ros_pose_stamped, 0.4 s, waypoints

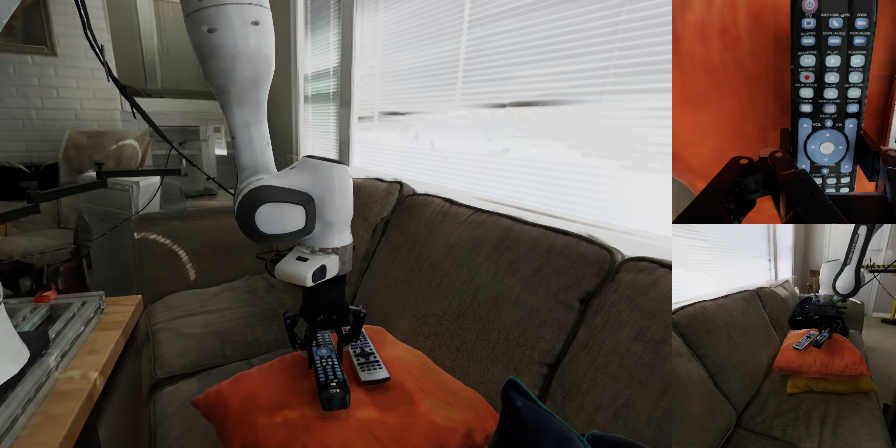R 471 56 225, -1 -4 -100, 100 -3 -1, 49. Camera 358 -466 622, 23 93 -27, 97 -24 2
pose: {position: {x: 0.4707, y: 0.0556, z: 0.2250}, orientation: {x: 0.717, y: 0.697, z: -0.015, w: 0.010}}
gripper: {position: 0.0494}

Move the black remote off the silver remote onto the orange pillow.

pose: {position: {x: 0.4698, y: 0.0600, z: 0.2246}, orientation: {x: 0.723, y: 0.690, z: -0.014, w: 0.008}}
gripper: {position: 0.0098}
